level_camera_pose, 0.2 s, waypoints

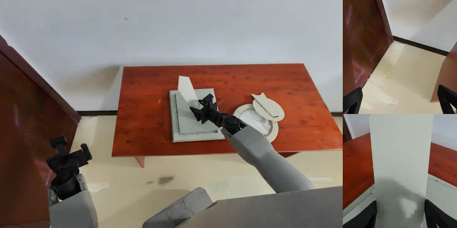R 128 711 436, -61 35 71, 76 0 65, 57. L -396 674 195, -43 60 67, 88 13 45, 89. Base. Head -30 63. Camera 823, 1 88 48, 100 -1 0
R532678359439535571576500565057 L401668299457560567588513545089 B500500500 E500500

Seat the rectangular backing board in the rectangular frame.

R532678359439534571576499565017
